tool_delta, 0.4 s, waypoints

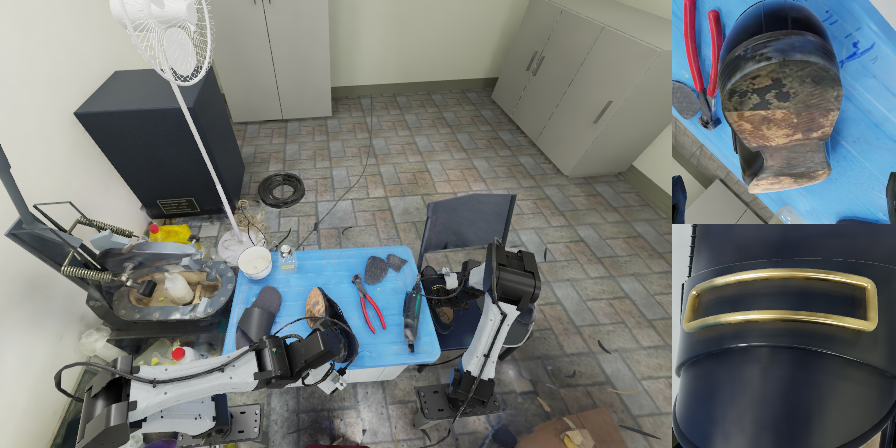R 373 1006 466, -22 95 22, 98 21 5, 81. L -47 772 248, 30 81 51, -69 55 -48, 97. Camera 1090, -1 76 65, 100 2 0

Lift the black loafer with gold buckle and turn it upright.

R502503517500503499459 L500499500501500500501
